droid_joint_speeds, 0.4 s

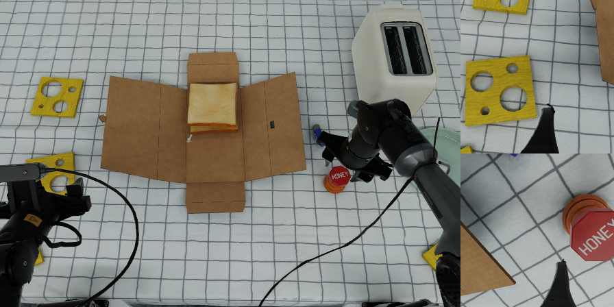R joints 14 93 -66 2 66 48, 291 -218 104, 2 2 -100, -53 -85 -3, 50. L joints 7 39 -33 -2 42 1, 217 315 192, 71 6 -70, 9 -100 0, 66. Camera -2 7 857, 39 1 -92, 1 -100 0

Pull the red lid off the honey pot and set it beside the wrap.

[0.00, 0.01, -0.01, 0.00, 0.00, 0.00, 0.49, 0.00, 0.00, 0.00, 0.00, 0.00, 0.00, 0.34]
